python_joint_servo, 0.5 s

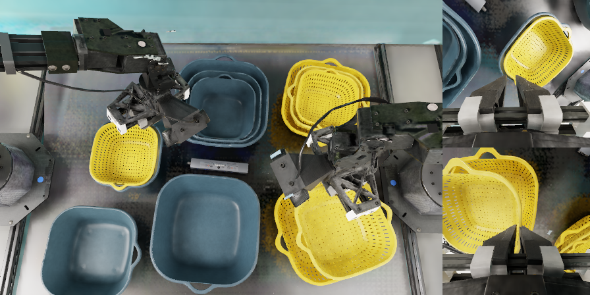R joints -2 -10 32 13 74 -26, -26 -202 150, -21 -8 -98, 92 32 -22, 2. L joints 20 10 14 -5 79 72, 106 148 117, -16 20 -97, -63 73 26, 14. Camera -129 12 716, 29 -2 -96, 2 -100 3
right.servo_j([-0.040, -0.180, 0.564, 0.219, 1.284, -0.453])
right.gripper.move(0.002)
left.servo_j([0.357, 0.182, 0.247, -0.081, 1.386, 1.248])
left.gripper.move(0.014)

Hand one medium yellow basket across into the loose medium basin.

right.servo_j([-0.045, -0.182, 0.561, 0.219, 1.285, -0.453])
right.gripper.move(0.000)
left.servo_j([0.352, 0.169, 0.241, -0.087, 1.386, 1.233])
left.gripper.move(0.022)
